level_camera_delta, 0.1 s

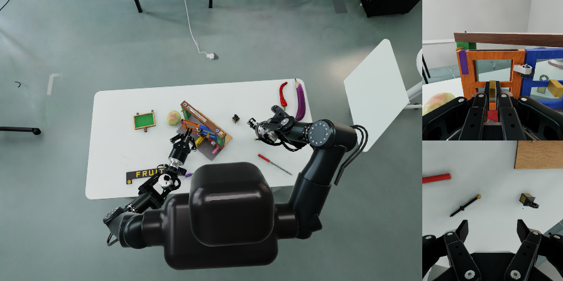R 209 1061 397, -3 94 33, -75 -24 61, 75. L -109 1073 402, 34 12 93, 94 1 -34, 11. Camera 1214, -1 95 31, 100 1 0

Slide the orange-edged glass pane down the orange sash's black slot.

R500500500500500500501 L500500500500500500489
